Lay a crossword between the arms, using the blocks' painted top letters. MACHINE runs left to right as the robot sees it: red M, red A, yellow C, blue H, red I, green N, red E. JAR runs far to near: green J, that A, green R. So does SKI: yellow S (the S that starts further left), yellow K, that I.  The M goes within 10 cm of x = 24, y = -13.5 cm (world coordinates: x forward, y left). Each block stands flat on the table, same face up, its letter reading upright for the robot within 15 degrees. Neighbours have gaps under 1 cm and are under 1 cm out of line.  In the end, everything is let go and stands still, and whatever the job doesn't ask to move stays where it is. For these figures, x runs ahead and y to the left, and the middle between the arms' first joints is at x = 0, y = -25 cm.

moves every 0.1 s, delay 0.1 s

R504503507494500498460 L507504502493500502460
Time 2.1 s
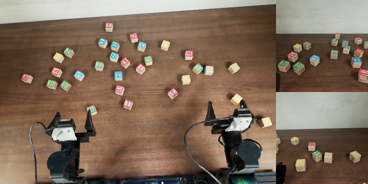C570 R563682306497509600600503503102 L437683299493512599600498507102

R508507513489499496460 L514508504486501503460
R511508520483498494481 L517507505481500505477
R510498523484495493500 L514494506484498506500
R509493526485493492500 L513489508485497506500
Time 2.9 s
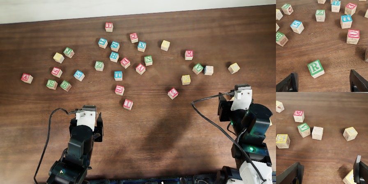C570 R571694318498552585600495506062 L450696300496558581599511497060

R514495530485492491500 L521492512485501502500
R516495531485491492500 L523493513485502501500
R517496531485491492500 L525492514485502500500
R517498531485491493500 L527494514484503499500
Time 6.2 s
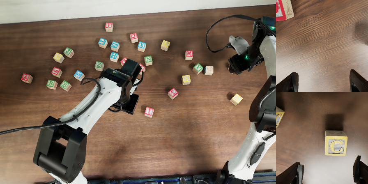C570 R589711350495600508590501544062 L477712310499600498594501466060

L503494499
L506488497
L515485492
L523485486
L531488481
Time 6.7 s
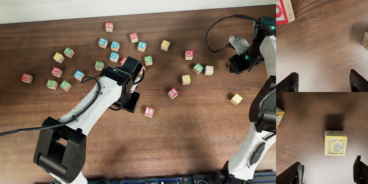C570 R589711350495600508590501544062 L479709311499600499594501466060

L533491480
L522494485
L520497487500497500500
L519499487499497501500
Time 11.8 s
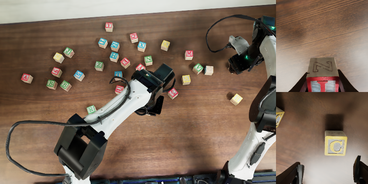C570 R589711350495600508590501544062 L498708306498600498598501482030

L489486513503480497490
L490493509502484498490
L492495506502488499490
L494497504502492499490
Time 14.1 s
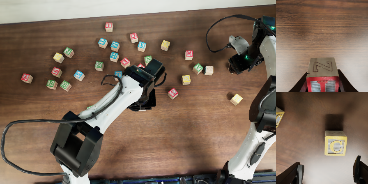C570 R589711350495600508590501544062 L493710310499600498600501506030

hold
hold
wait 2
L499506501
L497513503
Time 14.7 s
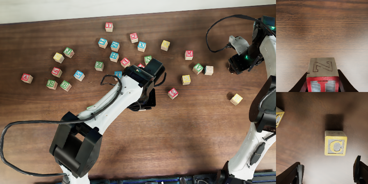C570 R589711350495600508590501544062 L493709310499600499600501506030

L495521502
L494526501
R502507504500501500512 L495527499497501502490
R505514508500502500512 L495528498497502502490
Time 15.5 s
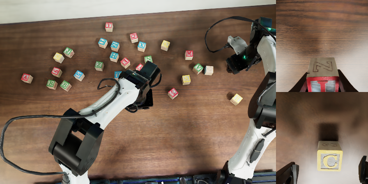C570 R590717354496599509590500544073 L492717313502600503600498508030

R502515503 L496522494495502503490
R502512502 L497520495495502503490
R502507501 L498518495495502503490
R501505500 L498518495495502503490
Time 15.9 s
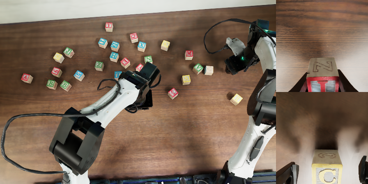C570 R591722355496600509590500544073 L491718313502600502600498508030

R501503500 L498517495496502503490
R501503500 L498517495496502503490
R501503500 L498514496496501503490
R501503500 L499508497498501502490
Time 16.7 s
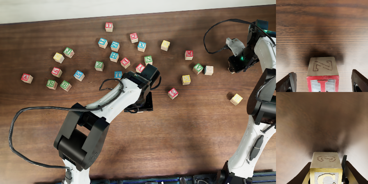C570 R591723355496600508590500543032 L491723312499600498600501506065

R500486498501500500471 L502486502503500498500
R500471496502500500472 L503471504505500496500
R499457495503500499472 L500458503506497497500
R498445496504501499490 L497445505507495496500
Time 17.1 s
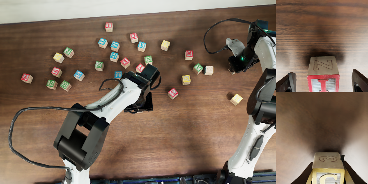C570 R591722353495600506590502543029 L490722311498600498600502506065

R490441495506502499490 L488445511508491496500
R482445493506503498490 L478451515508488496500
R471459487504503499490 L466465515506486498500
R461473483502503499490 L462474515506485499500
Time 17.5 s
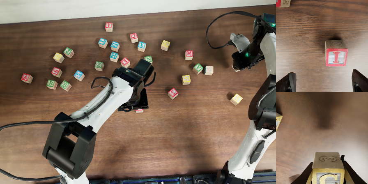C570 R590710351496600507592501540029 L486712311499600498599501511065

R454486478500503500490 L460481513505486499494
R455493476499504501490 L457486509504486500494
R457493480501505500490 L456488508504487501500
R459491482502505500490 L458489510504488501500
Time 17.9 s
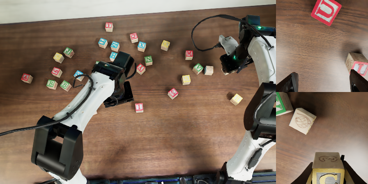C570 R576706346496600506593502538029 L471708315499600499596501528060

R458490482502505500490 L458487511505488501500
R459490481502505500490 L458487512506489501500
R459490480502505499490 L458487514506489502500
R460491480502505499490 L459488517507489502500
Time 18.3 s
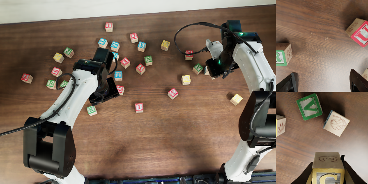C570 R563706341496600507594501534029 L458708318499600499591501541060

R460491480502506500490 L459488519507489502500
R461492480502506500490 L458488521507489502500
R461492480502506500490 L458488522506489502500
R461492480502506500490 L458488525507489502500
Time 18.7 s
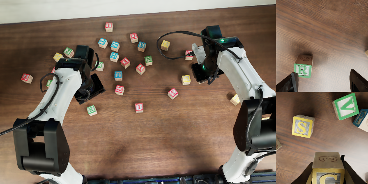C570 R550706337497600507595501531029 L445708322498600501585501553060

R462492480502506500490 L457491523506489502500
R463492480502506500490 L457492520505489502500
R463493480502506500490 L457492519504489502500
R463493480502506500490 L457491518504489502500
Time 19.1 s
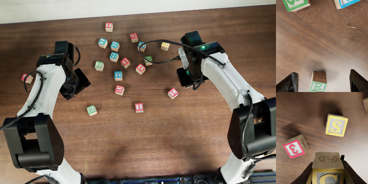C570 R537705332498600507596501527029 L432707326498600504577499564060

R463493481501506499490 L457492516504489502500
R463494482501506499490 L457492514503489502500
R462494484501506499490 L457492514502489502500
R461494487501506499490 L457492514502489502500
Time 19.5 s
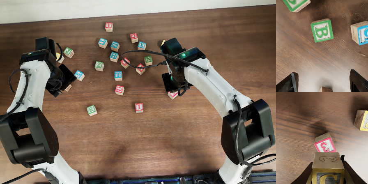C570 R524705327498600507597500523029 L418707330497600505568498573060

R461496487501506499490 L457492514503489502500
R461500486500506499490 L457492514504489502500
R462500485500506499490 L457492514504488502500
R462498485500506499490 L457492514503488502500
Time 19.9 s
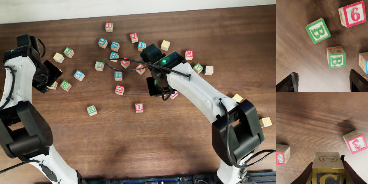C570 R511704323498600508598500519029 L405706334496600506559498581060

R462497484501506499490 L457492514503487501500
R462497484501506499490 L457492514504486501500
R463498484501506498490 L456493514504486501500
R463499484501506498490 L457493514504486501500
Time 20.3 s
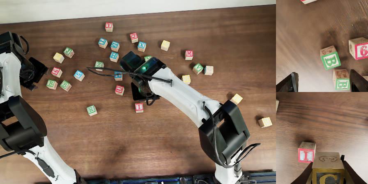C570 R498704319499600508599500515029 L392706337494600506549497587060

R464500486501506499490 L460496513504487501500
R467500487501505499490 L465498511503487500500
R475500490501504499490 L472498509502489500500
R480501491502503499490 L477500509503491500500
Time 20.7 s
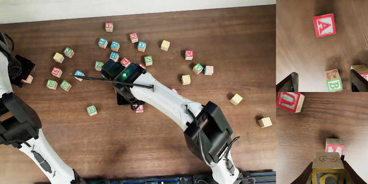C570 R486705315500600508599500510029 L380707340493600507539496592060

R483502492502503499490 L481501508503492500500
R485503492 L483501507502493500500
R487503493 L485500506502493500500
R492502494 L489498505502494500500
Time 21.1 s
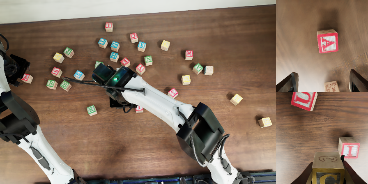C570 R480706313499600509600500507029 L375709342493600507533496594060

R495502496 L492499504502495500500
R497503496 L494500504502496500500
R497505496 L494503504502497500500
R497506496 L494504504502497501500
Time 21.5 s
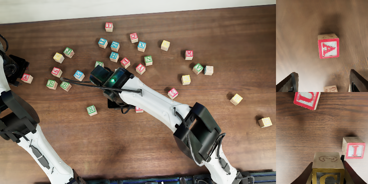C570 R479707313500600509600500506029 L374710342494600506531496595060

R497507496 L494504504502497501500
R497506496 L495503502501497500500
R497504495 L497503500
R498502495 L497503500
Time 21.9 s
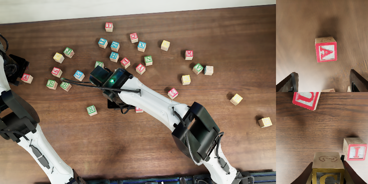C570 R479708313500600509600499505029 L373711343493599507531495595060

R498502495 L496501500
R498502496 L496500500
R498502496 L496500500
R499502496 L497500500
R500502498 L497499501
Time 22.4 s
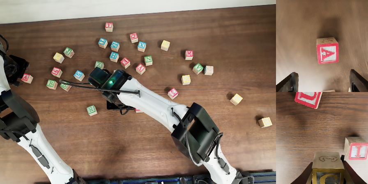C570 R478708312501600509600499506029 L373712343493600507530496595060

R502502499 L498499501
R502502499 L499499502
R502502499 L499497502
R502502498 L499497502
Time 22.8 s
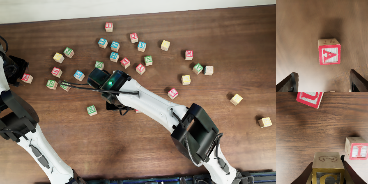C570 R478708312501600510600499507029 L372712343493600506528496596060

R502502498 L499498502
R501501499
hold
hold
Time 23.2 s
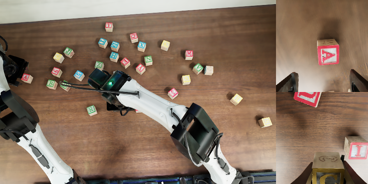C570 R478709312502600509600498507029 L372712343493600507528495596060

L497506503501499500512
L493513506501498500512
R498507500 L493520506500498500506
R497514499 L494524505
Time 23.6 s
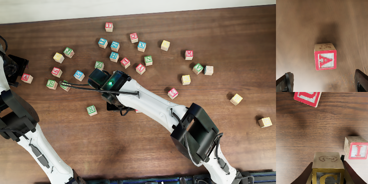C570 R478709312502600509600498507029 L371713344492599509528494596071

R496521499 L496521504
R495526498 L497516504
R494525498 L497510504
R495523499 L498507503
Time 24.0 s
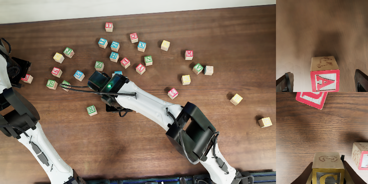C570 R476715312500599510600499508029 L369721346493599507527495596071

R495518499 L499503502
R496515499
R498511499
R498509499
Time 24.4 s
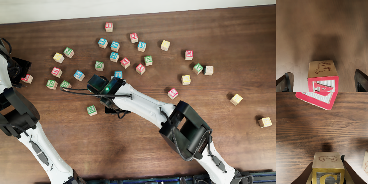C570 R474720312501600510600498508029 L369722347493599508527494596071

R499506499
R500504499
R500502499 L500501500500499500460
L500501500500499500460
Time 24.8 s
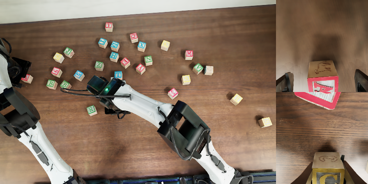C570 R474722312501600510600498508029 L369722347493599508527494596062

L500501500500500500460
L500501500500500500468
L501487498501500500470
L502472497501500501470
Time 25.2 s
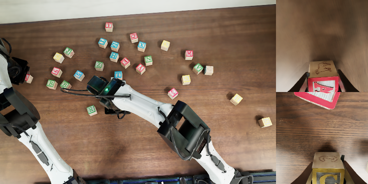C570 R474722312501600510600498507029 L369722347493599508526494596031

R500502500500501501537 L504459495502500501470
R500502500500500501537 L504446496504499503490
R501500500500500500528 L511442493504498503490
L518435491504497503490
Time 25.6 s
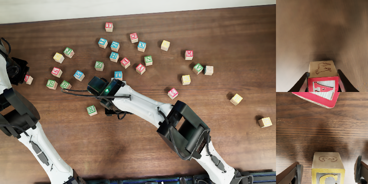C570 R474723312501600510600498507064 L370719344495600505525497597031

R498484502502500503500 L528441488504497503490
R496469503504500506500 L537455484503497502490
R499456505504496506500 L545472481501497501490
R502443506504491505500 L545481480500497501490
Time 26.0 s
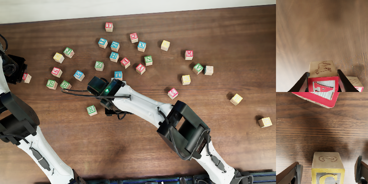C570 R474722312501600510600498507065 L377706340494600506521495598031

R511441513504485505500 L543483479500496502490
R516445523504481506500 L541481480501496503490
R525456529504479506500 L540479480502495503490
R530465533503478505500 L540479480502495503490
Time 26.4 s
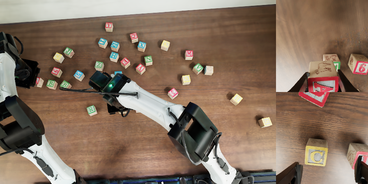C570 R479712313500599510598498519065 L391705335495600505519496598031

R533474530503476504506 L540481479502495503490
R535482525502475503506 L540483478502495503490
R533485525502474504500 L540484477501495503490
R531484528503474505500 L539484477501495503490
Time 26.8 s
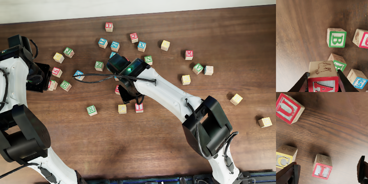C570 R490708323498599511593498537070 L404703330495600505515496599031

R531482529503474505500 L538485478502495503490
R531481528503474505500 L537486477502495503490
R529481529504474505500 L537486477502495503490
R528481530505474505500 L537487477502495503490
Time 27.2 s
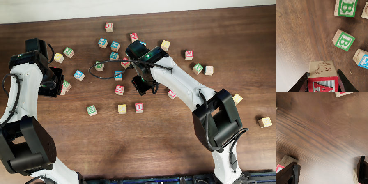C570 R502709332496599509583498556070 L417700324494600505511496599031

R527482531505473505500 L537488476501494503490
R526482533505473505500 L536489475501494503490
R526483535505474505500 L535489473500494503490
R527489534504474505500 L535490471499494503490
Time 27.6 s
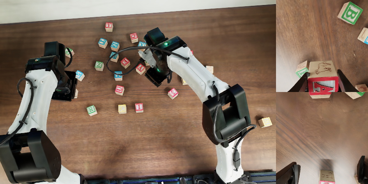C570 R512706342492599511569498573070 L429698320493600505508495600031

R529495530502474504500 L534490471499494503490
R530495529502474504500 L533491471500494503490
R529492529503474504500 L532491472501493503490
R528490530504474504500 L532490472501493503490
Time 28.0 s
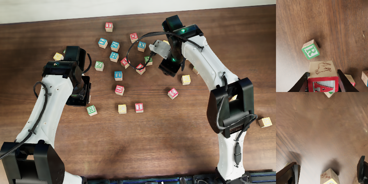C570 R522707350490599509554498584070 L441697315493600504505496600031

R528491530505474505500 L532491473501493503490
R528492530505474505500 L531492473500493503490
R528495528505474505500 L530494476501493503490
R525496526505476505500 L527494480502493503490
